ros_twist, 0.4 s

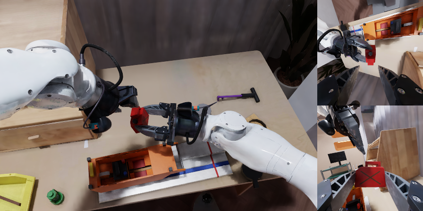R 429 -11 223, 22 97 9, 95 -20 -22, 62. L 432 27 299, 25 -42 -87, 10 91 -40, 45. Camera 88 -12 817, 54 -8 -84, -14 -99 0

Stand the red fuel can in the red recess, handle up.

right_twist: {linear: {x: 0.001, y: -0.001, z: 0.000}, angular: {x: -0.01, y: 0.00, z: 0.00}}
right_gripper: {position: 0.021}
left_twist: {linear: {x: 0.001, y: -0.001, z: 0.000}, angular: {x: 0.00, y: 0.00, z: 0.00}}
left_gripper: {position: 0.045}
